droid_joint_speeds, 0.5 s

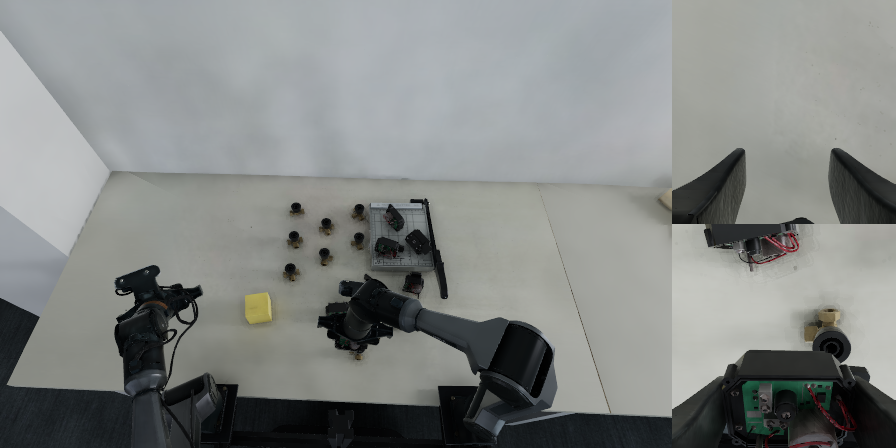R joints 58 94 -58 8 53 57, 148 -23 81, -3 14 -99, -8 -99 -14, 64. L joints 25 44 -29 -2 40 1, 198 386 171, 58 28 -77, 44 -90 0, 45. Camera -94 -2 937, 54 2 -84, 4 -100 0

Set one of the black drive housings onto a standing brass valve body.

[0.05, -0.08, 0.16, 0.03, -0.01, 0.25, 0.49, 0.00, 0.00, 0.00, 0.00, 0.00, 0.00, 0.54]
